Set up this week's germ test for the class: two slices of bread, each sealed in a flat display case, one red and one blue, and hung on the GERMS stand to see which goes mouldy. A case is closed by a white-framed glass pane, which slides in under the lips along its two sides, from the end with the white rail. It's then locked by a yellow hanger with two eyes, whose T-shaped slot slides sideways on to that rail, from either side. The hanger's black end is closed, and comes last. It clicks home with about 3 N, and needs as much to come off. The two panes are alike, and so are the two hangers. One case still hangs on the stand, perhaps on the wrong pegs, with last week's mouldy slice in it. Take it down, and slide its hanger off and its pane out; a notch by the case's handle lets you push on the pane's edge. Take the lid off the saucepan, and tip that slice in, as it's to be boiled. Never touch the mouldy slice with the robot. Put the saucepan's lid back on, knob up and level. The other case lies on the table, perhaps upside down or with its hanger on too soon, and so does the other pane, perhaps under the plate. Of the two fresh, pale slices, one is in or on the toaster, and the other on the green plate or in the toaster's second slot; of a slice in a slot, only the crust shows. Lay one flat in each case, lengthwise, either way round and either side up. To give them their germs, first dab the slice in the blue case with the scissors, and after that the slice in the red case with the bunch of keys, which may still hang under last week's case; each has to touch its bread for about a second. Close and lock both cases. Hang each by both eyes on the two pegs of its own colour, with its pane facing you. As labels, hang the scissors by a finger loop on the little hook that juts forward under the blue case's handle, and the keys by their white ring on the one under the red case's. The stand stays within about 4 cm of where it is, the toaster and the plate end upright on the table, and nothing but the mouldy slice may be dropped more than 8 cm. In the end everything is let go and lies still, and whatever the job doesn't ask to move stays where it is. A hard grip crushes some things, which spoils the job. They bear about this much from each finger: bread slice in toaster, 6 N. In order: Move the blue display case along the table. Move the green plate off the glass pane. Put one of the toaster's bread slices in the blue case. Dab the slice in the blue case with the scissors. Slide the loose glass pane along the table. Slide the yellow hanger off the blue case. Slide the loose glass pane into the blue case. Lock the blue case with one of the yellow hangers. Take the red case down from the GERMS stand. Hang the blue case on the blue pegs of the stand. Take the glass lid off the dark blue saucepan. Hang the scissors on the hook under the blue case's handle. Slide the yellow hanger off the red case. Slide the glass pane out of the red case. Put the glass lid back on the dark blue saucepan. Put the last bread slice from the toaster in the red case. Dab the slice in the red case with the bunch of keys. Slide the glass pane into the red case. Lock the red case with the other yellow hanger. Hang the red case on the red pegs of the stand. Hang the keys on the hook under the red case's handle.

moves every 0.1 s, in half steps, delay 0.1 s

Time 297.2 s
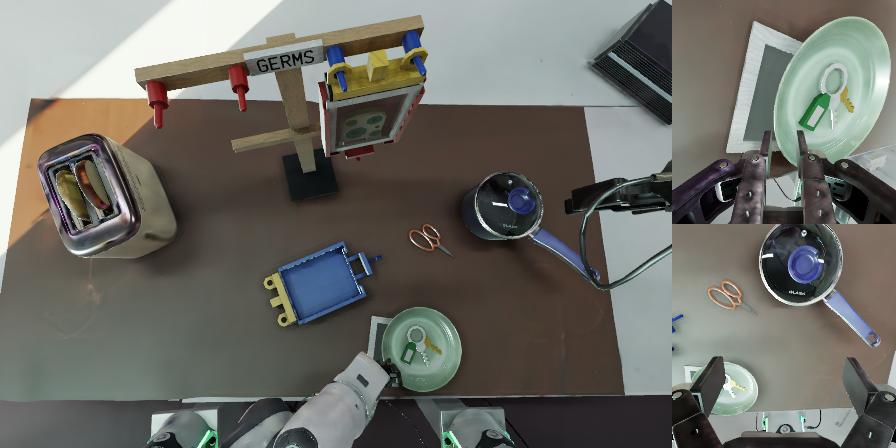C582 R601602270505600501600495498089e603555152 L533677193549587505586451515024e421557144

L490484503506498499500
L496484504
L496486502
L496486500
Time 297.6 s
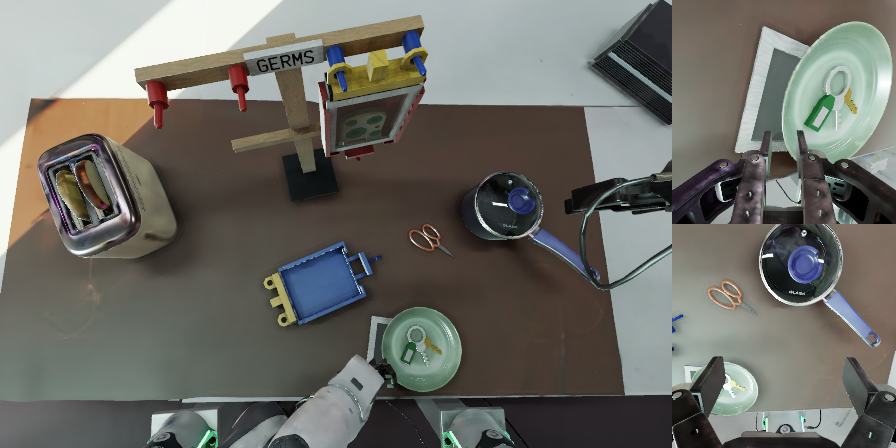C582 R601602270505600501600495498089e603555152 L531676194549587506586451515024e420556142

L494488497
L494490497
L496494498
hold
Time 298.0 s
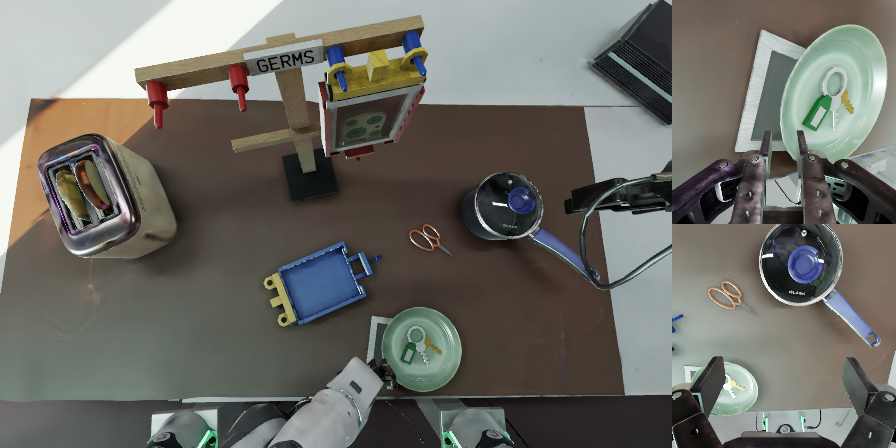C582 R601602270505600501600495498089e603555152 L531675194549587508586450514024e420556141

hold
hold
hold
hold
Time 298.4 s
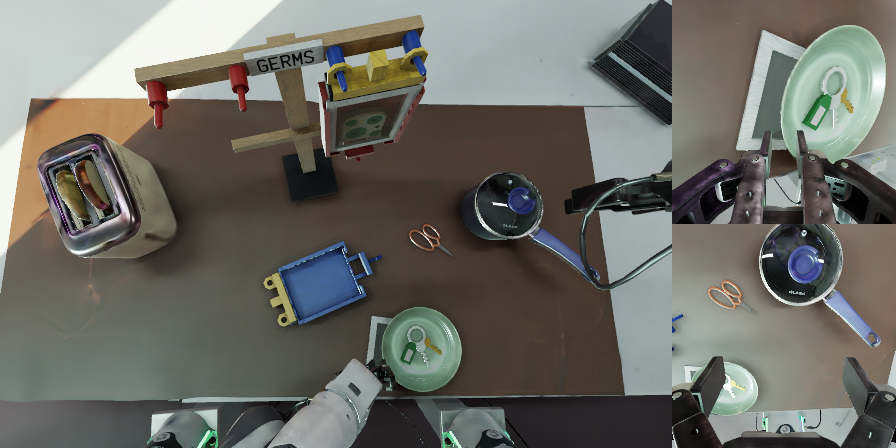C582 R601602270505600501600495498089e603555152 L530675194549587508586450514024e419556141

hold
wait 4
L508514503
L513526507
L517536508
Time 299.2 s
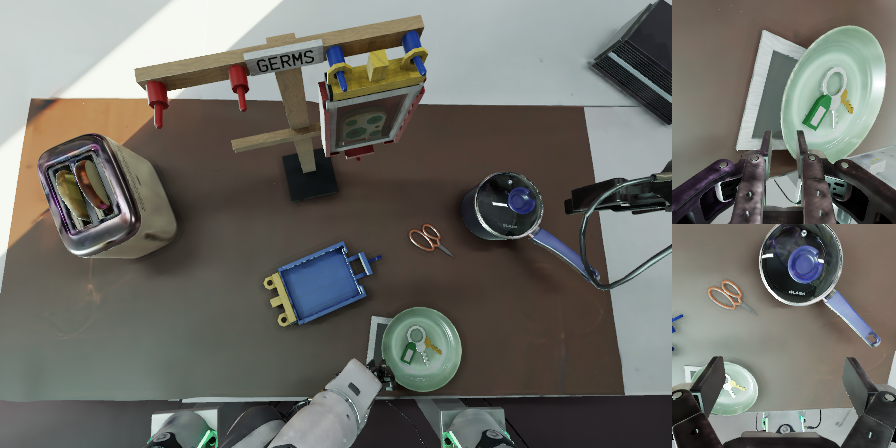C582 R601602270505600501600495498089e603555152 L530675194549587508585450514024e419556141

L521542508
L525542509
L529536507
L529524507
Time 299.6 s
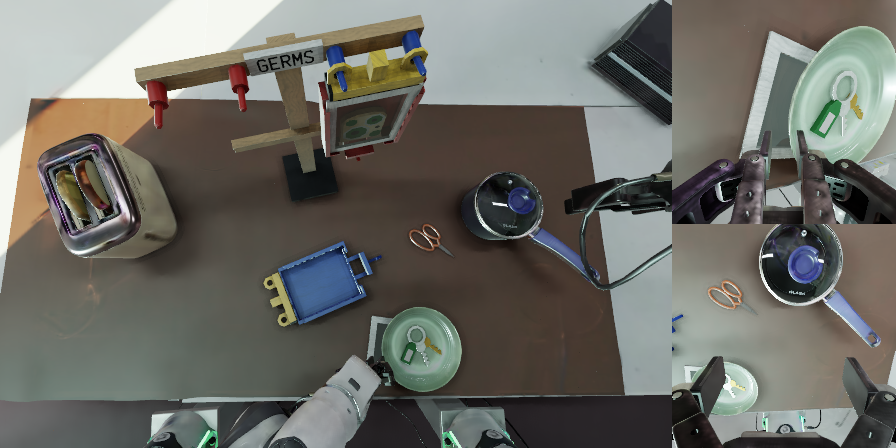C582 R601602270505600501600495498089e603555152 L531680194548587509586451514024e422557144

L529520507
L527518507
L527516507
L527518507
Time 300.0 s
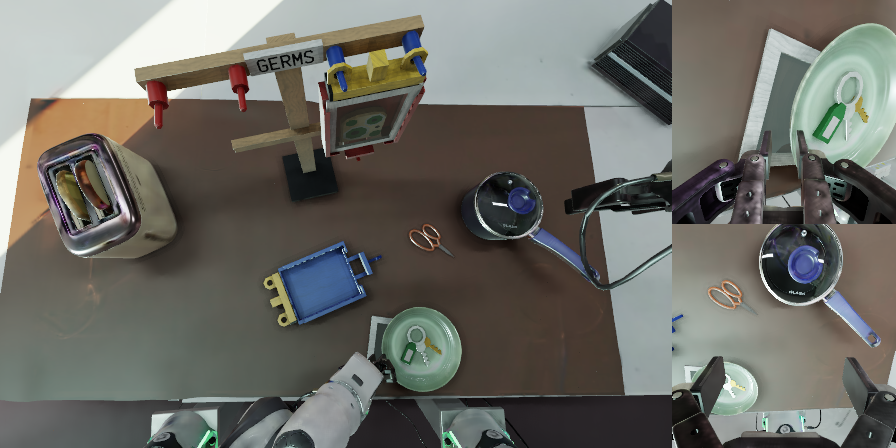C582 R601602270505600501600495498089e603555152 L532683195548587509586451514024e424558147

L527520507
L527520509
L525516509
L523512509
